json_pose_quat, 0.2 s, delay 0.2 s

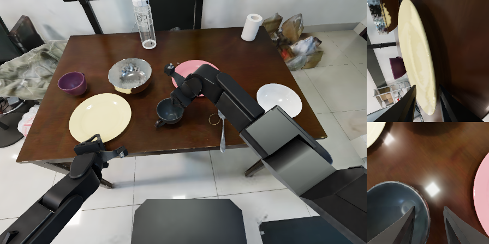R 592 49 58, 19 46 -87, 82 -56 -12, 40. L 447 321 26, 87 21 -45, -44 -8 -89, 31. Base. Camera 218 26 548, 50 0 -87, 0 -100 0
{"right": {"position": [0.592, 0.049, 0.058], "rotation": [0.169, -0.863, -0.435, -0.195], "gripper": 0.040}, "left": {"position": [0.447, 0.321, 0.026], "rotation": [0.416, -0.662, 0.534, -0.321], "gripper": 0.031}, "base": [0.000, 0.000, 0.000]}

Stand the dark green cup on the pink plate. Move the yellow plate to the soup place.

{"right": {"position": [0.593, 0.049, 0.057], "rotation": [0.168, -0.863, -0.436, -0.193]}, "left": {"position": [0.447, 0.320, 0.024], "rotation": [0.413, -0.664, 0.534, -0.321], "gripper": 0.032}}
